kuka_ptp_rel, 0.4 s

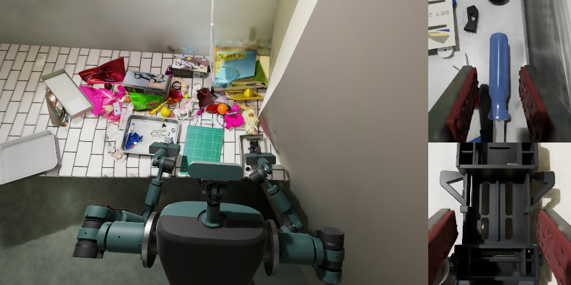R joints 156 -97 52 87 -10 -79 -146, 462 -226 35, 53 6 -84, 10 -99 0, 43. L joints -128 -115 112 -107 33 69 -9, 493 269 34, 62 -3 -79, -6 -100 0, 23. Camera 46 1 1324, 34 1 -94, 6 -100 1

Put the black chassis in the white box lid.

R: PTP_REL {A1 -0.36, A2 -0.02, A3 -0.13, A4 -0.48, A5 -0.27, A6 0.72, A7 0.24}
R: GRIP(0.0)
L: PTP_REL {A1 0.10, A2 0.24, A3 -0.33, A4 0.76, A5 -0.20, A6 -0.96, A7 -0.26}
L: GRIP(21.8)
